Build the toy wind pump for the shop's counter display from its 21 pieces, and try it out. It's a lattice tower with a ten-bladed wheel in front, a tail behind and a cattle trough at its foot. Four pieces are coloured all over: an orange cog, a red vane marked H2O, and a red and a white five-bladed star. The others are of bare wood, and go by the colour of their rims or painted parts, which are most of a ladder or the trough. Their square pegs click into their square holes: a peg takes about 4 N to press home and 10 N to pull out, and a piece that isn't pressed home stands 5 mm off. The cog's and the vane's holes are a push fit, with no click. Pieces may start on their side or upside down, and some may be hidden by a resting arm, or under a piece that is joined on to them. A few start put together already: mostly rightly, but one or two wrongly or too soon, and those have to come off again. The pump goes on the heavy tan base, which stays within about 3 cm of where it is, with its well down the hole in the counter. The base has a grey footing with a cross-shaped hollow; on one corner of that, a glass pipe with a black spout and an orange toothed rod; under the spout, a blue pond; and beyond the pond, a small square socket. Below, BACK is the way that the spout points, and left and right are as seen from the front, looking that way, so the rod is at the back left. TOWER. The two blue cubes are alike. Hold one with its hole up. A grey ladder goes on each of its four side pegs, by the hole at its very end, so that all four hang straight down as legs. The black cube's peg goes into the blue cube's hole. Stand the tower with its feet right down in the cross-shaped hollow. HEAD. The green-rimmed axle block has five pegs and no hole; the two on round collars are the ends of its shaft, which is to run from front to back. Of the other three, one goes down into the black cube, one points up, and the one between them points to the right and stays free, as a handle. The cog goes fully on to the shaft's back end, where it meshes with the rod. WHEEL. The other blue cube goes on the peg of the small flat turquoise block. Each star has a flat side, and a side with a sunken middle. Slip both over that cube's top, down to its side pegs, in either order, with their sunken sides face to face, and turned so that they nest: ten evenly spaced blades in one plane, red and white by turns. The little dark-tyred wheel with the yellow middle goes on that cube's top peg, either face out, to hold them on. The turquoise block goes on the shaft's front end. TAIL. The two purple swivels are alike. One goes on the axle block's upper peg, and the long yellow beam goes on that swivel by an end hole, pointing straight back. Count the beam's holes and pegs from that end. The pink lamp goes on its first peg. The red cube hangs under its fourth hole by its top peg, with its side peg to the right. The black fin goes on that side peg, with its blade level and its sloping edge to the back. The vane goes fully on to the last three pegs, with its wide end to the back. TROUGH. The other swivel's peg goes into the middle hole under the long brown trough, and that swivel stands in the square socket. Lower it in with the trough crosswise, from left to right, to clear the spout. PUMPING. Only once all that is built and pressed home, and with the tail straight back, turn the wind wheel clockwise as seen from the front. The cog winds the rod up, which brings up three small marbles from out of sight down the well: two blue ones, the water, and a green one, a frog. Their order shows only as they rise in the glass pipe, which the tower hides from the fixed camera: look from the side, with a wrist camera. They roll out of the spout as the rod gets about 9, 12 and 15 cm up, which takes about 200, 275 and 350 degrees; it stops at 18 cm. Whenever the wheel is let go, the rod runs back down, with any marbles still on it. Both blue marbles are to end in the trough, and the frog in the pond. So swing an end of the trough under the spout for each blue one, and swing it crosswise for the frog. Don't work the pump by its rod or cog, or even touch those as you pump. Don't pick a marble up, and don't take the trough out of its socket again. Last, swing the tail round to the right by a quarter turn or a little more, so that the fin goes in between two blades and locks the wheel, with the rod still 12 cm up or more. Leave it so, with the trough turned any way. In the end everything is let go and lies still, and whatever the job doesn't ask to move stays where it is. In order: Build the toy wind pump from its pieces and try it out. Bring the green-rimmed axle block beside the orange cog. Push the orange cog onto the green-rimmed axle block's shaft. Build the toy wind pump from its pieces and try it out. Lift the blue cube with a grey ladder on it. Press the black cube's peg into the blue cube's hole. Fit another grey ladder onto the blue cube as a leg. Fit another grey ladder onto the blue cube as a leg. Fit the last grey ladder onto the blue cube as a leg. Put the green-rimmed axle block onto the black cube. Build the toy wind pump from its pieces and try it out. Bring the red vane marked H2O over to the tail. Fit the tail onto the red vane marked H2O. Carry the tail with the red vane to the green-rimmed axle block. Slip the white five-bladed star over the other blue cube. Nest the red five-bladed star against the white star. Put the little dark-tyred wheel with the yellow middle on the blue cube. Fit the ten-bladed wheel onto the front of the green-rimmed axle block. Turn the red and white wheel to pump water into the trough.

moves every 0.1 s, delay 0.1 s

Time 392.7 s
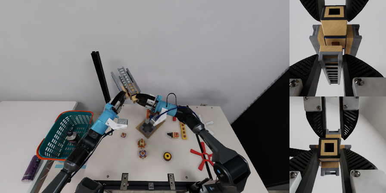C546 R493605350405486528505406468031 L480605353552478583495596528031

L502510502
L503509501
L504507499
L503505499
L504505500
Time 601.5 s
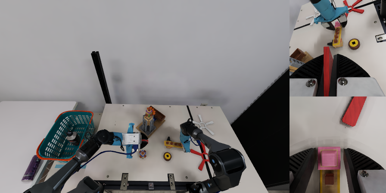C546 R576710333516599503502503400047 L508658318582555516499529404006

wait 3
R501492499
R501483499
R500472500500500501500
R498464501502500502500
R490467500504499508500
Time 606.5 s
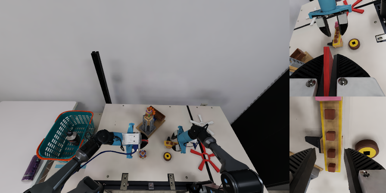C546 R555700333467592521495521402047 L508658318582555516499529404006

R495513500
R495513500
R496511499
R497510498
R498509498
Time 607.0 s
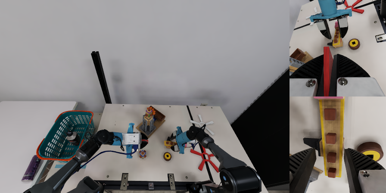C546 R553702334467592522495521402047 L508658318582555516499529404006

R498508498
R498507498
R498506498
R498505497
R499505497
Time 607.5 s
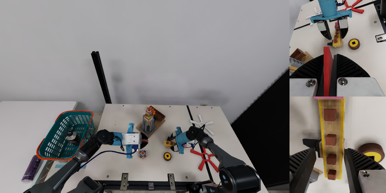C546 R553703334467592521495521402047 L508658318582555516499529404006

R499505497
R499505497
R499505497
R499505497
R499504498
R499503499
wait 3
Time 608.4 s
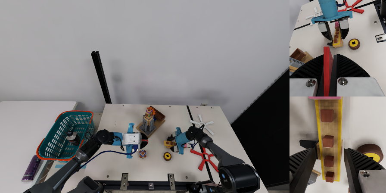C546 R553704334467592520495520402047 L508658318582555516499529404006

R499500500499500500460
R500500500499500500460
R500500500500500500467
R500500500500500500468
R500500500500500500468
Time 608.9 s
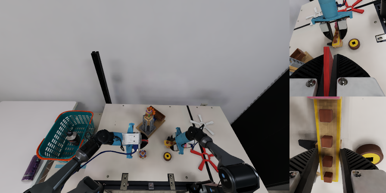C546 R553704333467592520495519402033 L508658318582555516499529404006

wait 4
R500500500500500500514
R500500500500500500509
R500500500500500500506
hold
hold
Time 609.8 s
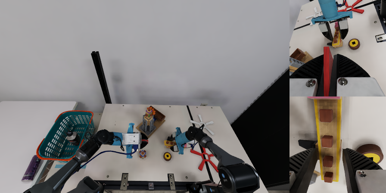C546 R553704333467592520495519402041 L508658318582555516499529404006

hold
R499500500494499499500
R499500500489497499500
R499498500487496499500
R500498498486496498500
R502498498490498498500
R504499498494499499500
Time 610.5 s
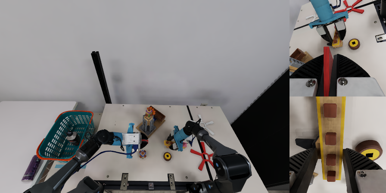C546 R551704334467594505500506400041 L508658318582555516499529404006

R504499498497500499460
R504499498498500499460
R504500500499500499469
R503500500499500499469
R503499500499500499469
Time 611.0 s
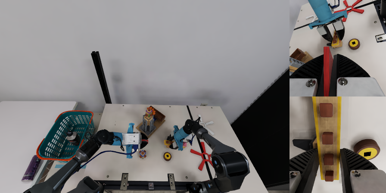C546 R551704334466594504500504400031 L508658318582555516499529404006

R503499500
R503500500
R503500500
R503499500
R503499500
R503500500
R503499500
R503500500
R503500500
R503499500
R503500500
R503500500
R503499500
R503499500
R503500500
R503499500
R503499500
R503500500
R503500500
R503499500
R503499500
R503500500
R503500500
R503499500
R503499500
R503491500 L499498501505500502496
R503482500 L498497503510499504496
R503473500 L496495510517497507496
R503467500 L494494517522494508496
R503473500 L492494525524491507496
R504481500 L491495530524489505496
